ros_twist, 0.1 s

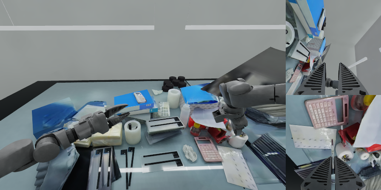R 345 -507 180, 7 -47 -88, 98 -14 15, 7. L 365 116 333, 63 -77 2, 14 13 98, 41. Base. Camera -116 26 699, 87 0 -50, 0 -100 0

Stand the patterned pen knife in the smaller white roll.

right_twist: {linear: {x: 0.051, y: -0.069, z: 0.041}, angular: {x: -0.42, y: 0.00, z: 0.53}}
right_gripper: {position: 0.000}
left_twist: {linear: {x: 0.000, y: 0.000, z: 0.000}, angular: {x: 0.00, y: 0.00, z: 0.00}}
left_gripper: {position: 0.042}
cmd_vel: {linear: {x: 0.000, y: 0.000}, angular: {z: 0.00}}
